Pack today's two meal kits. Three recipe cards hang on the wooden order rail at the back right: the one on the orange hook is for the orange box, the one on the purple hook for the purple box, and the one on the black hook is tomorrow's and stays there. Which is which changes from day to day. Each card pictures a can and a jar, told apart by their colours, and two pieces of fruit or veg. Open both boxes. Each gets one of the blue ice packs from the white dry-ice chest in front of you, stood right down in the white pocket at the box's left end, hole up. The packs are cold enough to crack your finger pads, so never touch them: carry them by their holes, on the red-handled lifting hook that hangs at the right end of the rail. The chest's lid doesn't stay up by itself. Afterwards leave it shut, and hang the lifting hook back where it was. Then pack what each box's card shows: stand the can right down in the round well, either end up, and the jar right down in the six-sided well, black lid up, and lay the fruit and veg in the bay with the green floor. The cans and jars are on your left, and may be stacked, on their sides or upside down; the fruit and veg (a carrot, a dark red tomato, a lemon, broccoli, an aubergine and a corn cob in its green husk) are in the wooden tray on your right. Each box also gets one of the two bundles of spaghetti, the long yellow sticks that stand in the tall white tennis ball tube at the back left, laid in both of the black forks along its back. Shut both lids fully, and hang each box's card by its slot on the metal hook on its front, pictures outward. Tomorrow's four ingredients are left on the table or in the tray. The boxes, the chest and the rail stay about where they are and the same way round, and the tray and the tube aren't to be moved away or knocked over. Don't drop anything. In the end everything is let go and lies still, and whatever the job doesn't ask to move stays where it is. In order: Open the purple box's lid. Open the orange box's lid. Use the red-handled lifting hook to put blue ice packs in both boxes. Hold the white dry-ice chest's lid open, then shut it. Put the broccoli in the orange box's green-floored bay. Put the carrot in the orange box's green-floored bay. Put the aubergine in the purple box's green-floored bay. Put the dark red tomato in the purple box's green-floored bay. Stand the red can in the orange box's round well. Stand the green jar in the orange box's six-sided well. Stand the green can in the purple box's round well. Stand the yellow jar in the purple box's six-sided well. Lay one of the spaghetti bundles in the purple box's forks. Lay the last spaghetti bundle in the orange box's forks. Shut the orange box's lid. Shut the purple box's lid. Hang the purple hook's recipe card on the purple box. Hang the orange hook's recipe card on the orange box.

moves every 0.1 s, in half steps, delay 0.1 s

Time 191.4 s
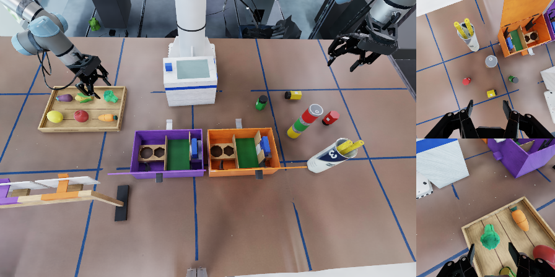C564 R393686391531594487462500407080 L624621377500600500404500529075

R514532495
R511526497
R509518498501500498460
R507510498501500498460
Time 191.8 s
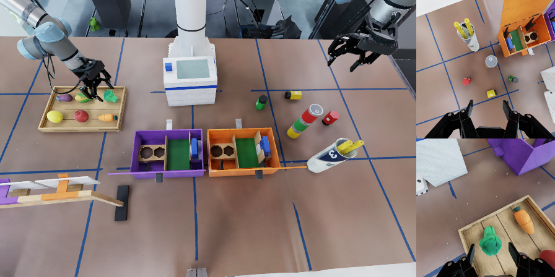C564 R394690390531594487462500407080 L624621377500600500404500529075

R506504500501500498460
R504500499
R504498499500500500460
R504498499500500500460
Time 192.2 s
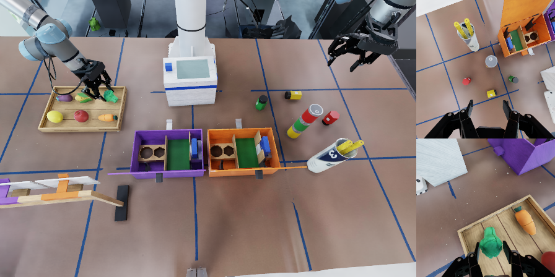C564 R394691390531594488462500407056 L624621377500600500404500529075

R502498499500500500460
R502498499498500499460
R502480499498500499460
R502462499
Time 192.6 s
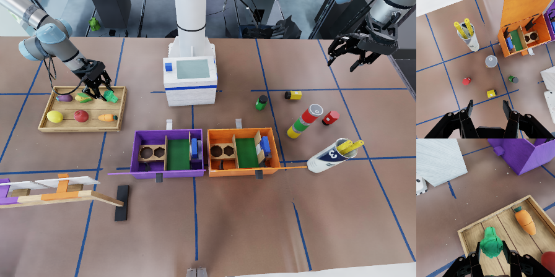C564 R394691390531594487462500407054 L624621377500600500404500529075

R507442498
R512430495
R519432491
R524438488
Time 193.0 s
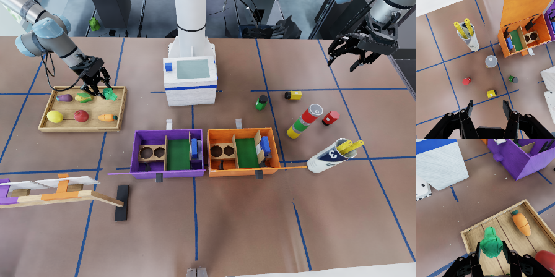C564 R396685390531594487462500407054 L624621377500600500404500529075

R517456490
R512472493
R505484495
R501492498
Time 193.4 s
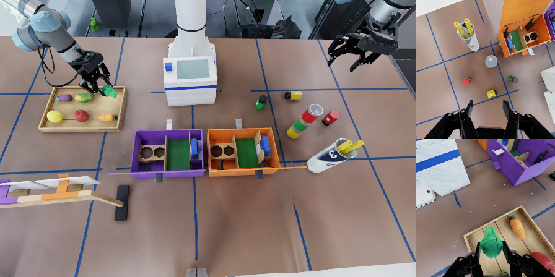C564 R398679388531594487462499407054 L624621377500600500404500529075

hold
hold
hold
R505504495
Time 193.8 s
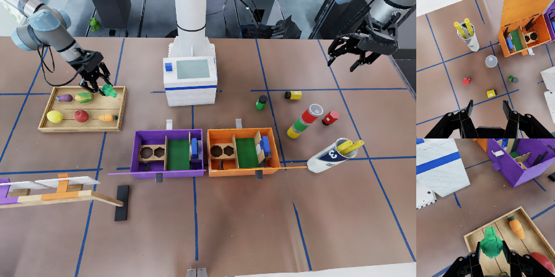C564 R398678388531594487462500407054 L624621377500600500404500529075

R527510482500498500490
R560516460496496501490
R602520434493492502490
R645518406488490505490
R681508380486488507490
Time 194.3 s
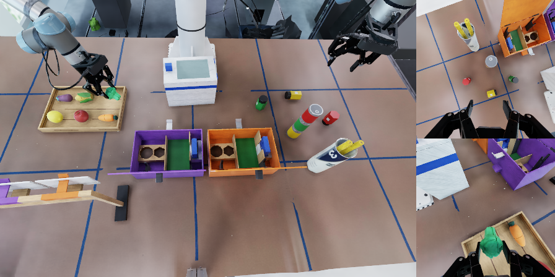C564 R404680384531594486464498407054 L624621377500600500404500529075

R714488356483488508490
R671484384486490505490
R687462372486490507490
R695436363486488507490
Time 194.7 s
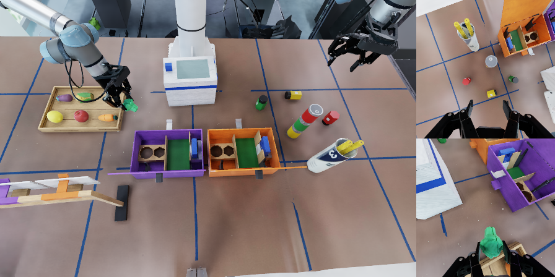C564 R426680369529594482468491406054 L624621377500600500404500529075

R714408350485488509490
R670420380488490505490
R670400380488490507490
R660388387488490505490
